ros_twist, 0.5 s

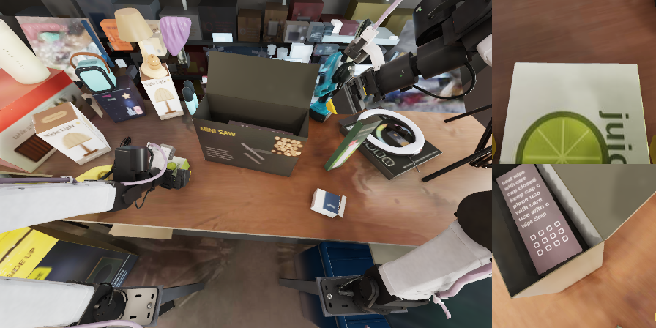R 406 -252 305, 39 52 -76, 69 -71 -13, 93. L 379 236 32, 68 -21 -71, -29 -96 0, 93. Camera 52 -4 562, 55 -4 -84, -4 -100 2

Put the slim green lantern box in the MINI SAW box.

right_twist: {linear: {x: -0.022, y: -0.097, z: -0.026}, angular: {x: -0.24, y: 0.22, z: -0.36}}
right_gripper: {position: 0.094}
left_twist: {linear: {x: 0.000, y: 0.000, z: 0.000}, angular: {x: 0.00, y: 0.00, z: 0.00}}
left_gripper: {position: 0.094}
